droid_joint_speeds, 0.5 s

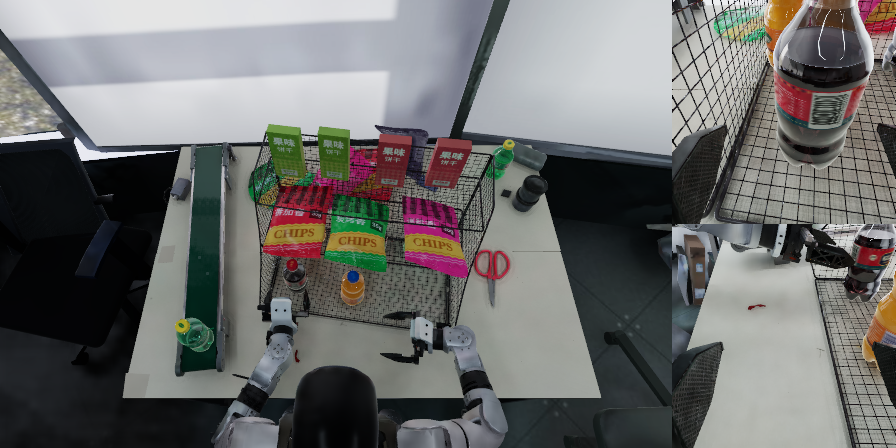R joints -19 -50 25 20 42 -19 74, 235 -107 117, 11 97 -21, 99 -12 -1, 83. L joints -9 25 -22 -7 -30 11 26, 350 138 89, 96 0 -28, 0 -100 0, 83. Camera -4 -15 1108, 48 3 -88, 2 -100 -2

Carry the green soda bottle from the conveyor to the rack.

[0.00, 0.00, 0.00, 0.00, 0.00, 0.00, 0.00, 0.00, 0.61, 0.18, 0.06, -0.55, 0.03, -0.11, 0.19, 0.00]
